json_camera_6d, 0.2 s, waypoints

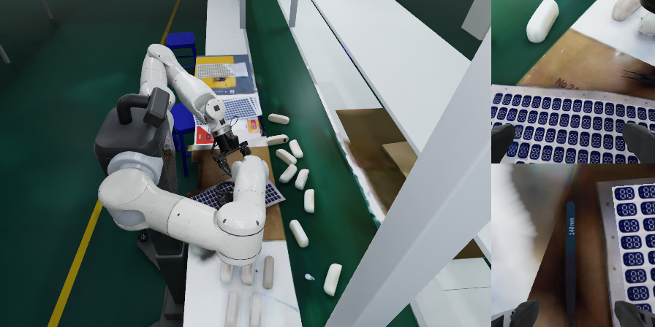R -38 212 1102, -24 75 62, -38 -66 65, 52. L -17 30 1179, 42 90 10, -81 42 -41, 73. Camera 995, 0 -71 -71
{"right": {"position": [-0.038, 0.212, 1.102], "rotation": [-0.895, 0.081, -0.439, -0.378, -0.658, 0.651], "gripper": 0.052}, "left": {"position": [-0.017, 0.030, 1.179], "rotation": [0.415, -0.094, -0.905, -0.807, 0.420, -0.414], "gripper": 0.073}}

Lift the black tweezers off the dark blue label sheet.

{"right": {"position": [-0.038, 0.212, 1.103], "rotation": [-0.895, 0.081, -0.439, -0.378, -0.658, 0.651], "gripper": 0.036}, "left": {"position": [-0.017, 0.030, 1.179], "rotation": [0.415, -0.093, -0.905, -0.807, 0.421, -0.414], "gripper": 0.074}}
